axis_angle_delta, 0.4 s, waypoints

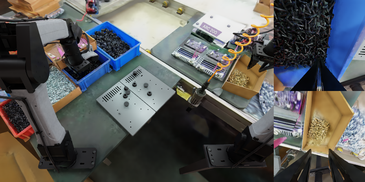R 335 -464 128, -1 1 -100, -38 -92 -1, 44. L 359 312 62, -4 2 -100, -64 -77 1, 4. Camera -91 62 614, 54 -1 -84, -2 -100 0

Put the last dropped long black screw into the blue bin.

right position: 0.0 0.0 0.0; rotation: 0.57 -0.80 -0.21 0.2; gripper: 4.5
left position: 0.4 0.2 0.4; rotation: -0.41 -0.90 -0.14 2.1; gripper: 1.6
